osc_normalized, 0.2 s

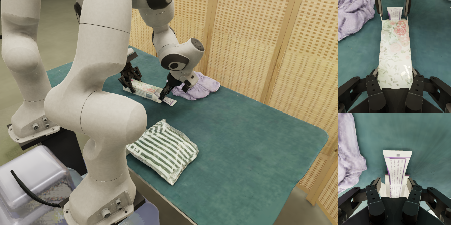R 483 29 36, -12 45 -88, -95 -30 -2, 55. L 435 184 25, 16 -55 -82, -96 -28 0, 54. Camera -196 -708 721, 54 56 -62, 72 -69 0

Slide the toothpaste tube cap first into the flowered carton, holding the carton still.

[0.007, -0.024, 0.061, 0.091, -0.123, 0.153, -0.28, 0.000, 0.000, 0.000, 0.000, 0.000, 0.000, 0.67]
